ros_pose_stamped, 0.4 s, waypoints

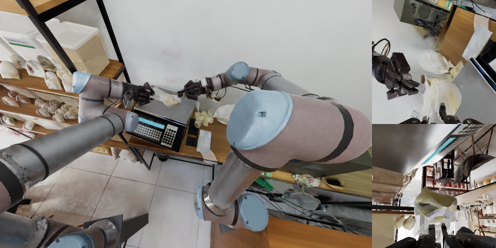R 564 -117 392, -2 96 -29, -100 -2 0, 10. L 549 3 395, 18 -84 -51, -17 48 -86, 3. Camera 78 -14 884, 51 -17 -84, -18 -98 9
right_pose: {position: {x: 0.5643, y: -0.1168, z: 0.3922}, orientation: {x: -0.574, y: 0.561, z: 0.426, w: 0.417}}
right_gripper: {position: 0.0099}
left_pose: {position: {x: 0.5491, y: 0.0032, z: 0.3953}, orientation: {x: -0.120, y: 0.860, z: -0.494, w: 0.038}}
left_gripper: {position: 0.0026}

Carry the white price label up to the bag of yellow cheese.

right_pose: {position: {x: 0.5615, y: -0.1108, z: 0.3872}, orientation: {x: -0.593, y: 0.578, z: 0.400, w: 0.392}}
right_gripper: {position: 0.0102}
left_pose: {position: {x: 0.5491, y: 0.0032, z: 0.3950}, orientation: {x: -0.120, y: 0.861, z: -0.493, w: 0.038}}
left_gripper: {position: 0.0005}
